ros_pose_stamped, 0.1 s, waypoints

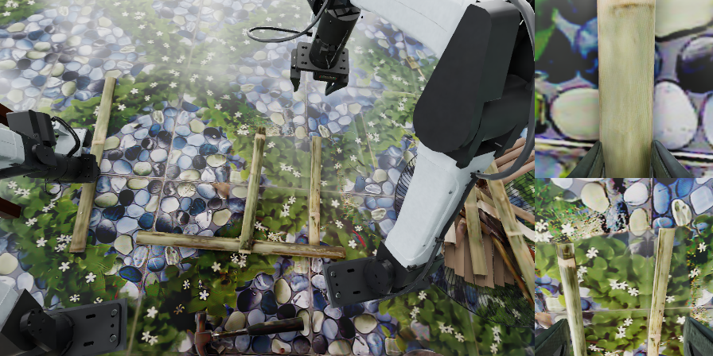R 411 -224 235, 5 -1 -100, -23 -97 0, 70. L 365 332 14, 33 -3 -94, -9 -100 0, 30. Camera 27 -10 689, 36 -16 -92, -16 -98 11
right_pose: {position: {x: 0.4108, y: -0.2242, z: 0.2354}, orientation: {x: 0.993, y: -0.114, z: 0.026, w: 0.004}}
right_gripper: {position: 0.0695}
left_pose: {position: {x: 0.3654, y: 0.3317, z: 0.0143}, orientation: {x: 0.985, y: -0.044, z: 0.167, w: 0.008}}
left_gripper: {position: 0.0299}

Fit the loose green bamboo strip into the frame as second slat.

right_pose: {position: {x: 0.4112, y: -0.2240, z: 0.2354}, orientation: {x: 0.993, y: -0.113, z: 0.030, w: 0.002}}
right_gripper: {position: 0.0697}
left_pose: {position: {x: 0.3611, y: 0.3309, z: 0.0231}, orientation: {x: 0.986, y: -0.045, z: 0.163, w: 0.009}}
left_gripper: {position: 0.0000}
